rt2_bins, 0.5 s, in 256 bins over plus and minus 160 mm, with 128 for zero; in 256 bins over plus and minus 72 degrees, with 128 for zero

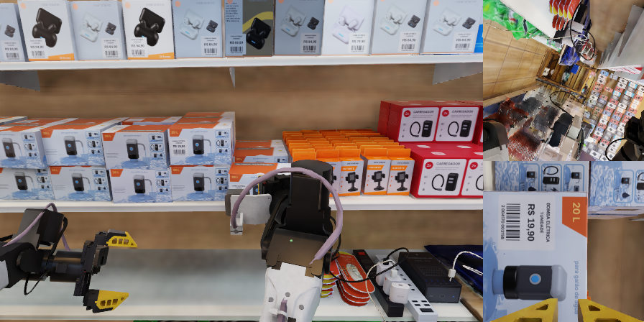R 258 -208 364, 93 36 3, -5 3 100, 10. L 228 72 194, 29 -92 -27, 40 -14 90, 93. Camera -321 -173 577, 96 1 -26, 1 -100 0

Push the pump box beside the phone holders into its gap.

0 160 132 124 128 130 129 243 128 128 128 128 128 128 1
